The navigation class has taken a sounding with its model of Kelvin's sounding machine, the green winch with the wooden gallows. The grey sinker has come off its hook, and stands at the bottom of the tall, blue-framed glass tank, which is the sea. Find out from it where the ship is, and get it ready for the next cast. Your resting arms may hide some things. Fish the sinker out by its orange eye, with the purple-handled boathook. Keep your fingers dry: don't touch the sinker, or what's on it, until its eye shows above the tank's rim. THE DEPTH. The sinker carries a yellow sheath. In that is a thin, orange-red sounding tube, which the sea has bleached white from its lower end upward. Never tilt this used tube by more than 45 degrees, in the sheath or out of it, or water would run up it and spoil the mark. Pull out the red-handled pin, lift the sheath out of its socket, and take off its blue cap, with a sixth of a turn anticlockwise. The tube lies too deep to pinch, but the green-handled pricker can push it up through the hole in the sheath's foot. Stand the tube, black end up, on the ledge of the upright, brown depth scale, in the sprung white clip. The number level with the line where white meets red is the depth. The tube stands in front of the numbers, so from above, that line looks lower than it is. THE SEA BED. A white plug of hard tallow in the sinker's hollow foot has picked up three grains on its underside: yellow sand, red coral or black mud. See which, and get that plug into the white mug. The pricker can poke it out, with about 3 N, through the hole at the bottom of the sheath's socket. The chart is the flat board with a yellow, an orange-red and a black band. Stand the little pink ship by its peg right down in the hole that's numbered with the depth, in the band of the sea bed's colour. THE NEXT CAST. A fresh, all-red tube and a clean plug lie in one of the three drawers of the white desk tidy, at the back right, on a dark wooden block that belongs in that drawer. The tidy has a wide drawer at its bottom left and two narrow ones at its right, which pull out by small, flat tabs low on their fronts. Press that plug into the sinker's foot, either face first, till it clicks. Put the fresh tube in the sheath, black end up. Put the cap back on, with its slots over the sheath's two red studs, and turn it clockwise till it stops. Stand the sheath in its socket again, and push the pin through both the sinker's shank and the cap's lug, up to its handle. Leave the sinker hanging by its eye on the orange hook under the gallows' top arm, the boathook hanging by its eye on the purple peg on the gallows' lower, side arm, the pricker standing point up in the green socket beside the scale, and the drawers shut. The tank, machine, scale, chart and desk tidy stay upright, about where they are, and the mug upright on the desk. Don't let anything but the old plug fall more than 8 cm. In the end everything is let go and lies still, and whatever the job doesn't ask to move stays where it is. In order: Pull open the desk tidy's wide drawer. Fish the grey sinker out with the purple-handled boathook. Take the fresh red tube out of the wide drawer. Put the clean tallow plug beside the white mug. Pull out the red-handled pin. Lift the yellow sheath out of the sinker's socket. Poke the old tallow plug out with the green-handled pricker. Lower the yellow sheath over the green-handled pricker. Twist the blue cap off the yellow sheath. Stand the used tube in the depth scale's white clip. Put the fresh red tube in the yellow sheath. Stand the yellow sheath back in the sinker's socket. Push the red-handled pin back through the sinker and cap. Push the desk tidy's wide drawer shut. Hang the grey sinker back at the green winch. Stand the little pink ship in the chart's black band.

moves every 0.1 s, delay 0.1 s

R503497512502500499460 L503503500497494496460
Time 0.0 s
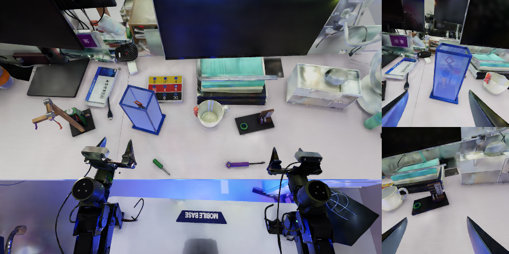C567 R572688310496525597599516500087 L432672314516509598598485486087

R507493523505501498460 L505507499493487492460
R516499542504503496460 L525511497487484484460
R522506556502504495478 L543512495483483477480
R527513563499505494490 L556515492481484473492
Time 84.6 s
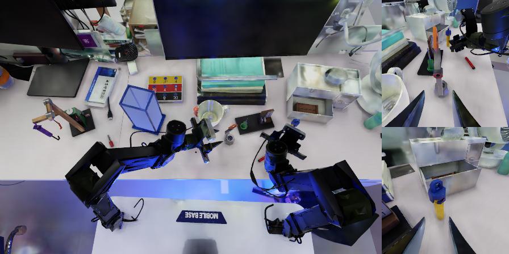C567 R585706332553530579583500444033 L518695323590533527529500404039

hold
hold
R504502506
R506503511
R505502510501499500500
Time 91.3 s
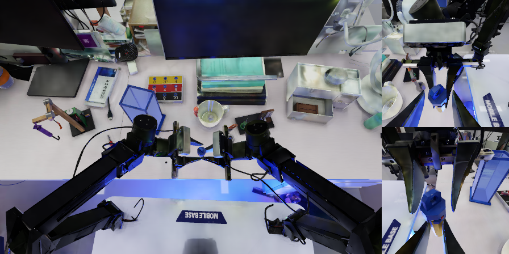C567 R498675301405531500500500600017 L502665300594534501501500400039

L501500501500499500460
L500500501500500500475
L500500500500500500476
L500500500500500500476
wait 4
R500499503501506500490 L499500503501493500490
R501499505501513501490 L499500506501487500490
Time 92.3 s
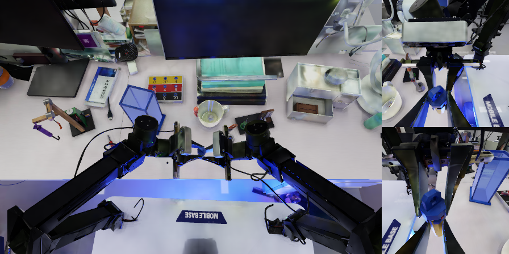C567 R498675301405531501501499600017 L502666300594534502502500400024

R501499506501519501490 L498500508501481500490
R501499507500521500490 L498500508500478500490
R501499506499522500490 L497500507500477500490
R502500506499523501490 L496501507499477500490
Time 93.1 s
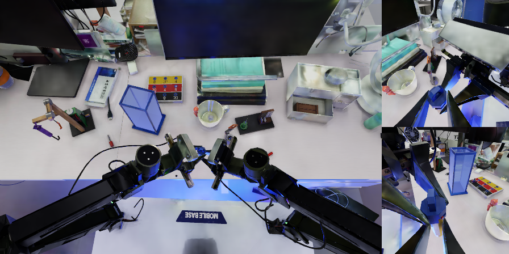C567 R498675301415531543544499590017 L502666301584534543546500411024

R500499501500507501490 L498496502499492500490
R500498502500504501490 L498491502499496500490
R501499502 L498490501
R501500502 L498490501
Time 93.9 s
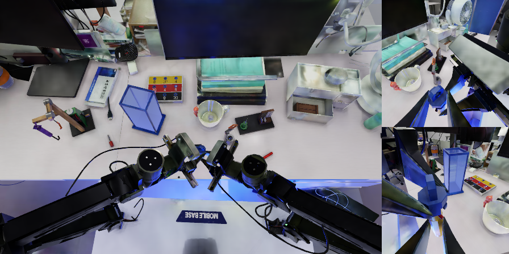C567 R498675301418530549551500586017 L502661301579535549553499415024

L499495500
L500497500
L500498500
L500498500
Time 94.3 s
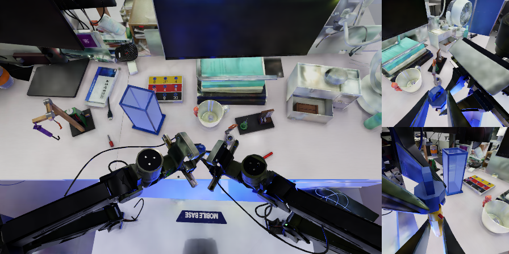C567 R499675302418530549552500586017 L502660301580535550553499415024

L500498500
L500498500
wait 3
R512502498500502500490 L490497494500500501490
R523504495500504499490 L479494487
R539503503500505499490 L476494484
R551504513500505500490 L478496485499500502490
R555506527500506500490 L487501492
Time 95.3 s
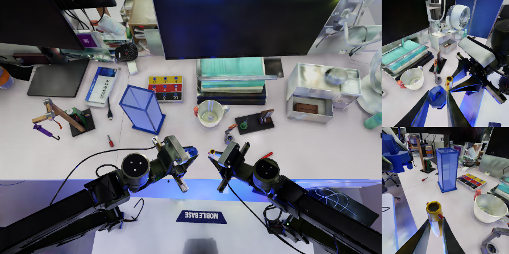C567 R513675303422528556559500581017 L494655297580532550553499415024

R552507536500505499490 L495504497
R550506546501507499490 L499506500
R547504551502507499490 L499505500
R537499555503507500490 L500504500
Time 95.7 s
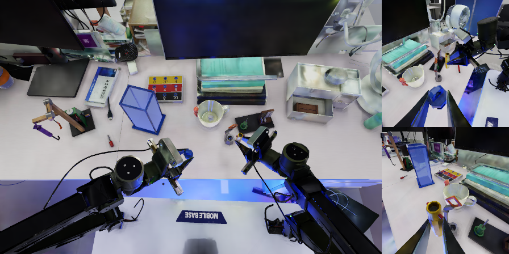C567 R532679318430530564568501573017 L493655296580533550553499415024

R529497557504507500490 L500504500
R514498548503506500490 L499503500
R503498538502505500490
R498506521
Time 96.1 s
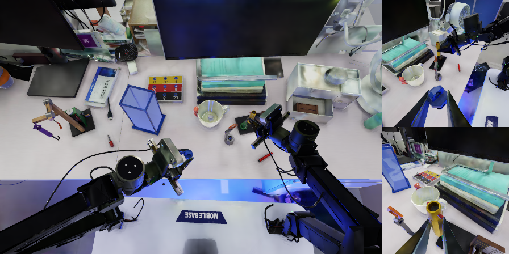C567 R542680339438530572576499565017 L493656296580534549553499415024

R499514509500501500490
R499510502
R499503500
hold
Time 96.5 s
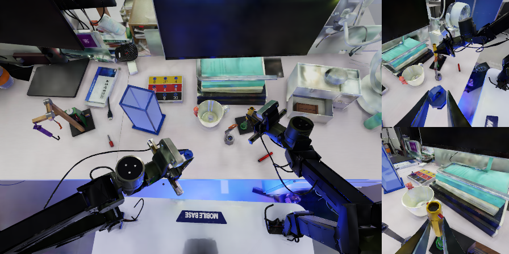C567 R542683342439530573576499564017 L493656296580534549553499415024

hold
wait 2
R501503500
R502506500
R502508500
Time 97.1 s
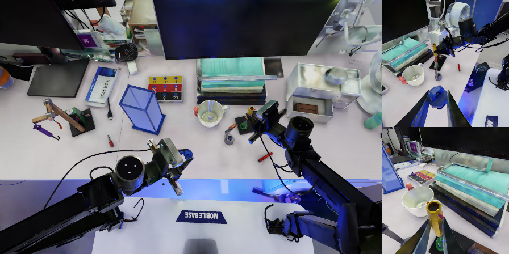C567 R542684342439530573576499565017 L493656296580534549553499415024

R500508500501499500490
R500504500
R500504500
R500505500
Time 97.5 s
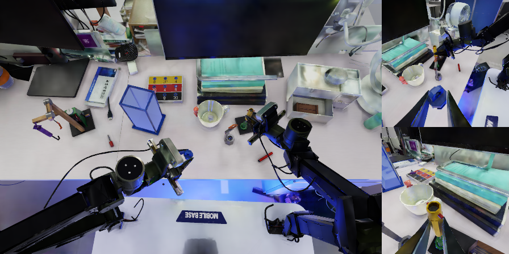C567 R542686342438529573576499565017 L493656296580534549553499415024

R500508499
R500506499
R500503500
hold
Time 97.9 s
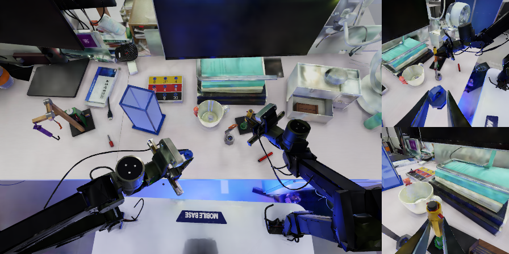C567 R542689342438529573576499565017 L493656296580534549553499415024

hold
hold
hold
hold
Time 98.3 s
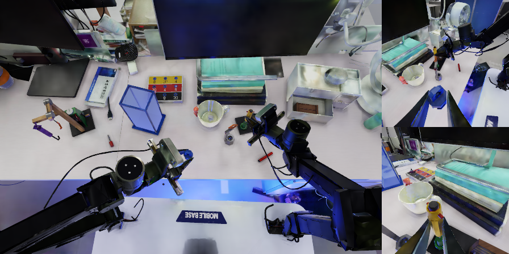C567 R542689342438529573576499565017 L493656296580534549553499415024

hold
R500506500
R500511501
R500511500
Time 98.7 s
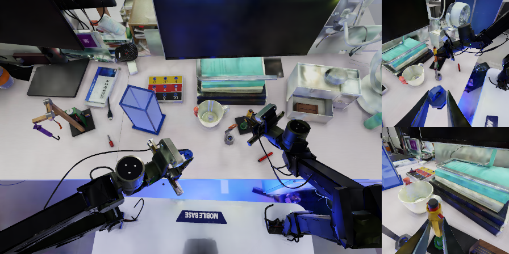C567 R542690342438529573576500565017 L493656296580534549553499415024

R500507500
R500506500
R500508500
R500508500499501500490
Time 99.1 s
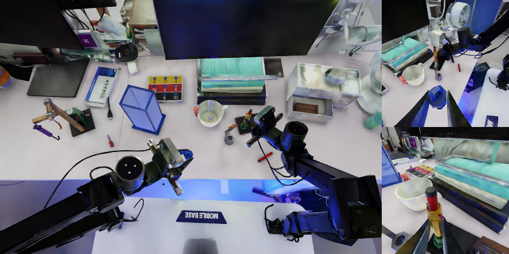C567 R542694342438529573576500565017 L493656296580534549553499415024

R500508499
R500506500
R501504500500501500517
R501501501500501500517
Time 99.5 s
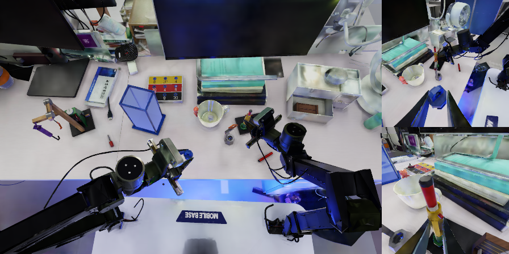C567 R542696342438530573576500565019 L493656296580534549553499415024

R501501500500501500514
hold
hold
hold
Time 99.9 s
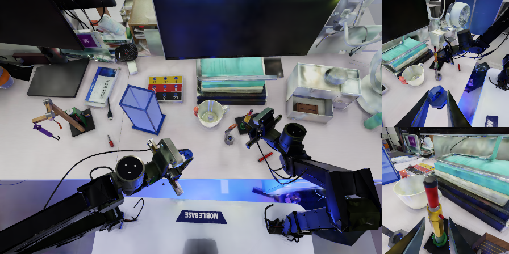C567 R542696342438529573576499565033 L493656296580534549553499415024

hold
hold
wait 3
R501493498499500500500
R502487496498500499500
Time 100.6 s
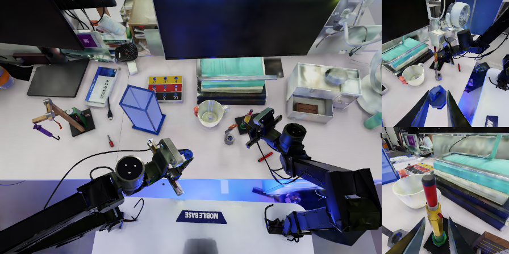C567 R542696342439530573577500564033 L493656296580534549553499415024

R502477497
R501473499
R499474500500499500500
R498478500
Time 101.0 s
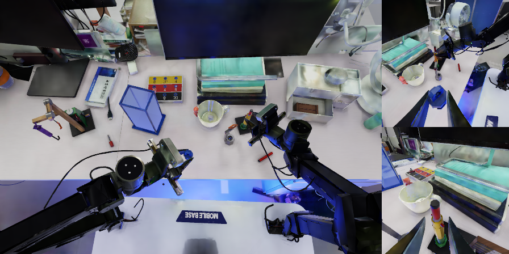C567 R543687341439530573577500564033 L493656296580534549553499415024

R498488500500498500466
R499495499500498500466
R499499498500498500481
R499499499500499499491
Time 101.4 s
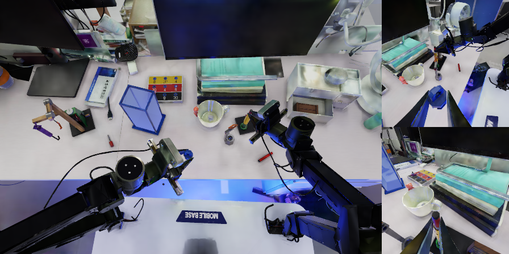C567 R542683341438530573576500565009 L493656296580534549553499415024

R499499500500499499491
R500499500500499499491
hold
hold
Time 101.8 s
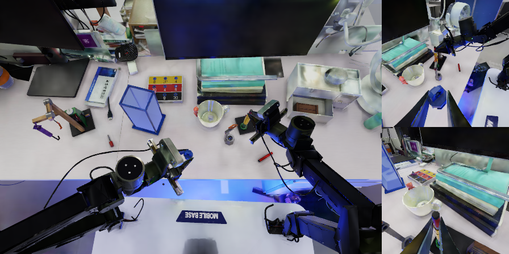C567 R542683341438531572576500565009 L493656296580534549553499415024

hold
hold
R500490499499500500491
R500481498498501500491
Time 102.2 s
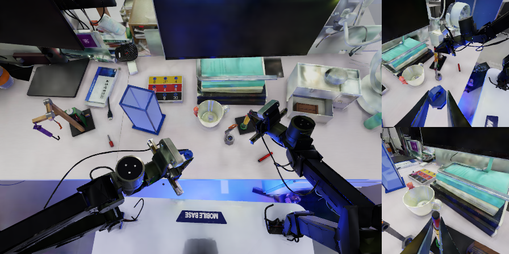C567 R542682341438531572576500565009 L493656296580534549553499415024

R501470499499503500491
R502466500498505500491
R509470501499508501491
R516476501500510501491
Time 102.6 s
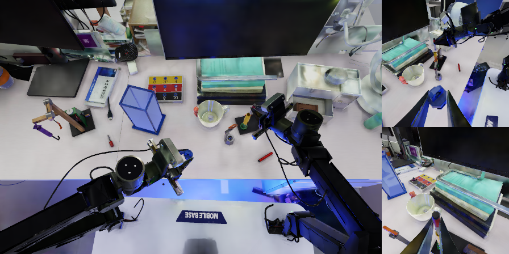C567 R543670341441531574578499563009 L493656296580534549553499415024

R527500503501514501491
R536518505503516500491
R538542505503520500491
R537549505504521501491
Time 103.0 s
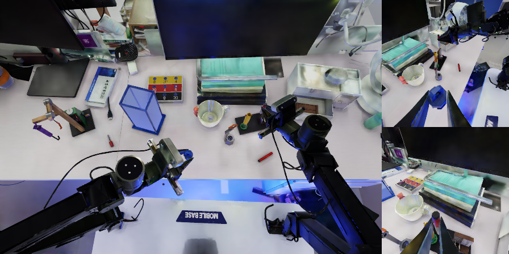C567 R555675341457530585589498546009 L493656296580534549553499415024

R527550504504520501491
R518545503504518501491
R508532501502512501491
R504523500501508502491
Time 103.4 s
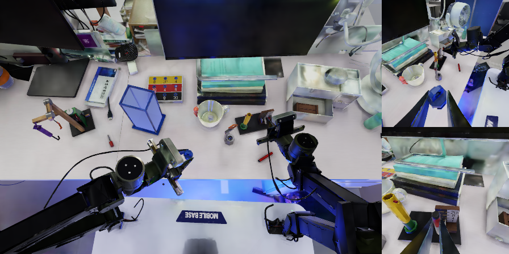C567 R562695341474531591596498528009 L493656296580534549553499415024

R502509501501505501491
R501502501501503501491
R501497501
R501497501
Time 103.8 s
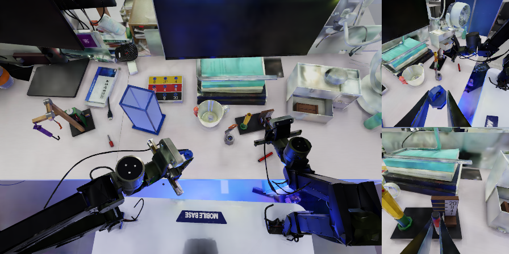C567 R563699341478531592597499523009 L493656296580534549553499415024

hold
hold
hold
hold
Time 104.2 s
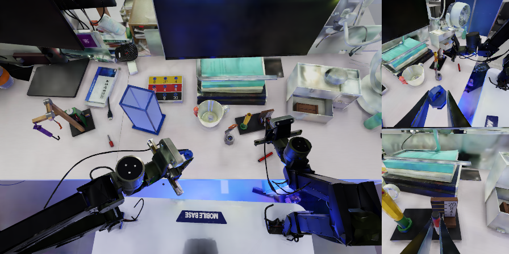C567 R563699341479530593597499523009 L493656296580534549553499415024

hold
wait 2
R499502504501500500491
R498503509502500500491
R497501512
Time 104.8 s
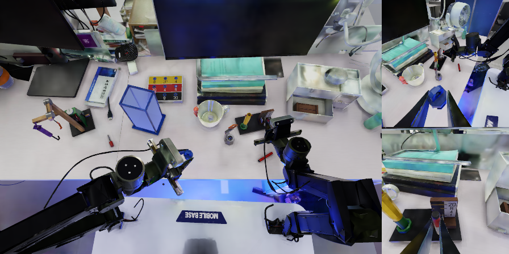C567 R563700342479530593597499522009 L493656296580534549553499415024

R497497512
R498497508
R499499507
R499499507
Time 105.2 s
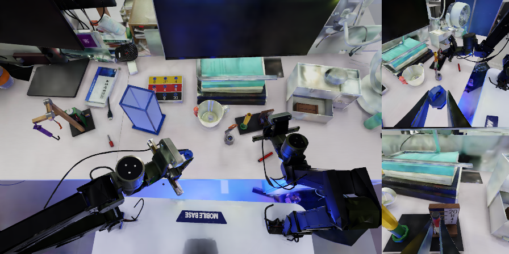C567 R562700345479529593597499522009 L493656296580534549553499415024

R498498508
R499501506
R500505503
R500504501
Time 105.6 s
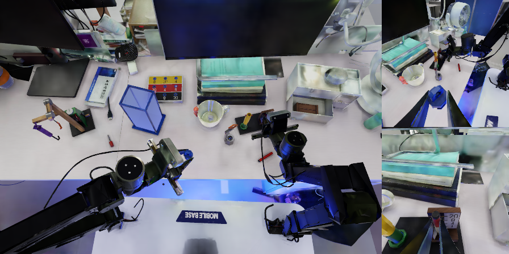C567 R561700347479528594597499522009 L493656296580534549553499415024

R500503500
R500503499
R501503499
R501503499
R500503499
R500503499
R501503499
R500503499
R500503499
R500503499
R500503499
R500503499
R500502499
R500503499499500500517
R500503499498500500517
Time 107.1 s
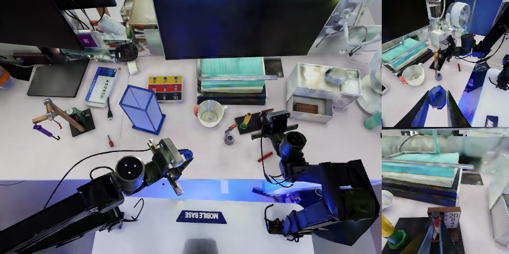C567 R561700347479527594597499522011 L493656296580534549553499415024

R503502488497500500513
R506493480500500500500
R504497475493495488500
R500503476486491476500
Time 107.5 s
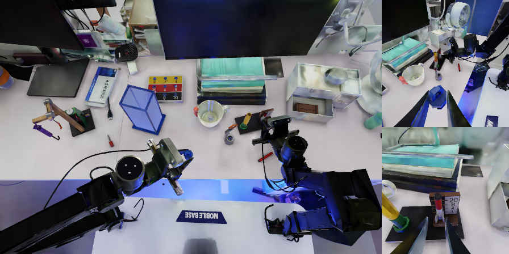C567 R562702341480534592597498522025 L493656296580534549553499415024

R497506475483485468500
R497507473482482464500
R497505473483479463500
R497504474483477464500
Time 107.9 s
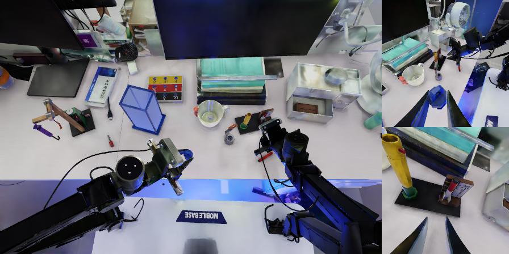C567 R561704330483564575582467546025 L493656296580534549553499415024

R498503474483475465500
R498502475484473466500
R498501476484471467500
R498502477484469468500
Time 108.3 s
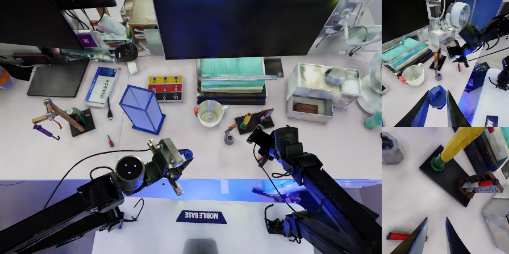C567 R560705321494585553544455577025 L493656296580534549553499415024

R498502478483468469500
R498502478483467470500
R498501479483467472500
R498501479482466473500
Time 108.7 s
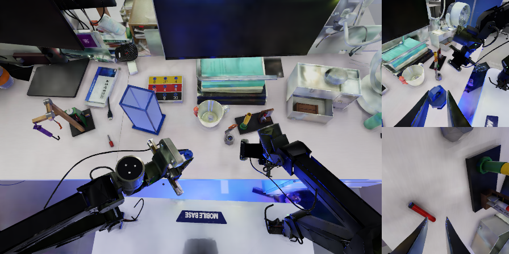C567 R558706314508594534499466594025 L493656296580534549553499415024

R498500483483468477500
R498500486484471481500
R497500491489478488500
R497500495493484493500
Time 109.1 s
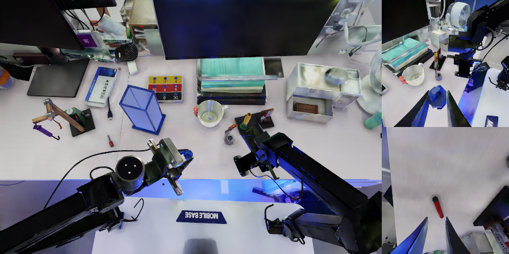C567 R557707307524595518458493590025 L493656296580534549553499415024

R498498499497491497500
R498497501499496499500
R498497502
R499498502
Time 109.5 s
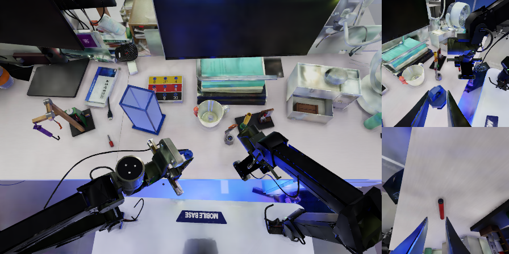C567 R556707306526595516448500586025 L493656296580534549553499415024

R499498502
R499498502
R499498502
hold
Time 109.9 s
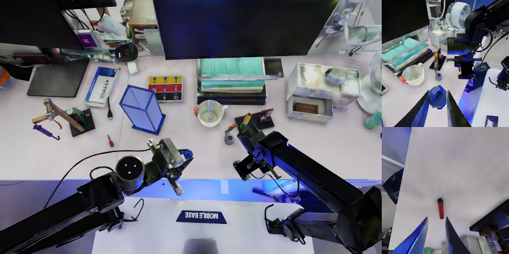C567 R556707306526595516448500585025 L493656296580534549553499415024

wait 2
R502507504
R503513506501501500500
R503513505
R503511503
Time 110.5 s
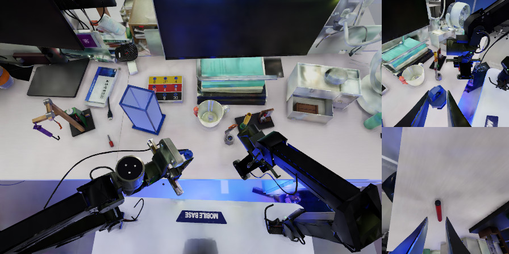C567 R557709307526595516448500585025 L493656296580534549553499415024

R503511503
R503511502
R502509502
R502508501
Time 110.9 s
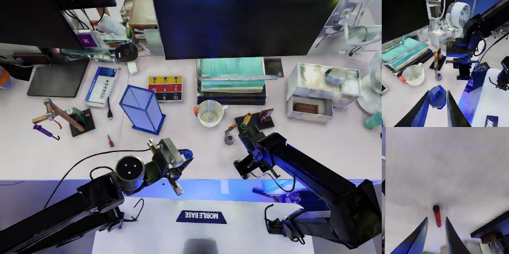C567 R558713308526595517448499586025 L493656296580534549553499415024

R502509500
R503509500
R502508500
R501505500500500500474
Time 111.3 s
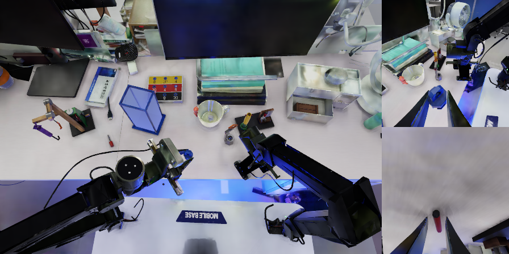C567 R559715308526595517448499585025 L493656296580534549553499415024

R500503500499500500474
R501502499499500500488
R501502499499500500491
R501502499499500500491
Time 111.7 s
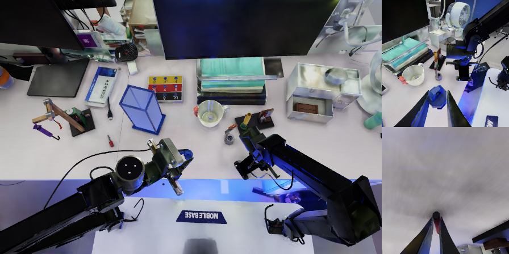C567 R559716309526595517448499585009 L493656296580534549553499415024

R500502499499500500491
R500502499
R500502499
R500502499
R500502499
hold
R500502499
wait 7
R499492500500501502491
R498482500501503503491
R495472505506514513491
R491467510511524522491
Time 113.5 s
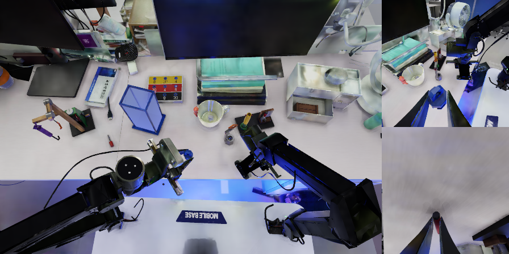C567 R559713309524596517451497587009 L493656296580534549553499415024

R488466515513529529491
R486466517513529532491
R485464521513528534491
R484462523513527535491
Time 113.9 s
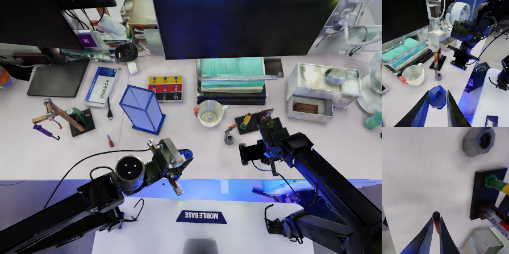C567 R556700314495595530494470595009 L493656296580534549553499415024

R483460525513525537491
R482459527512523538491
R482459528511520538491
R482457528510519539491
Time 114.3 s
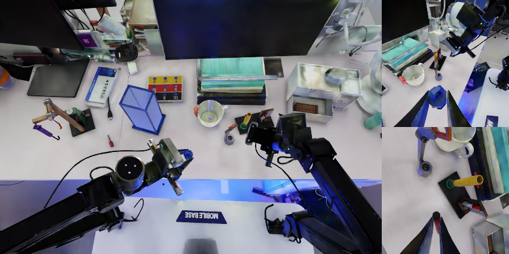C567 R551687323468581549538463585009 L493656296580534549553499415024

R482455529510516540491
R482454531510514541491
R482457530510510539491
R483459530509507537491
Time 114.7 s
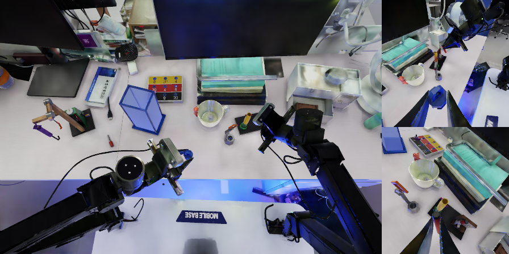C567 R547676332449558564565477572009 L493656296580534549553499415024

R487471524507504530491
R490481518505502525491
R494496509503501515491
R496505504501501507491
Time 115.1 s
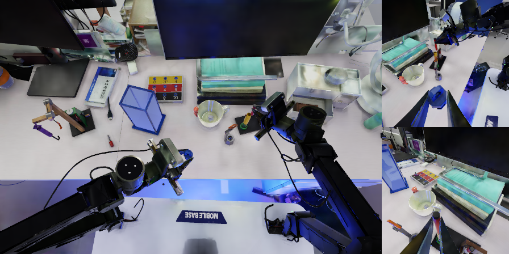C567 R543671340438535570574497567009 L493656296580534549553499415024

R498502501502500503491
R498495502503500502491
R498491502503499501491
R498492501503499501491
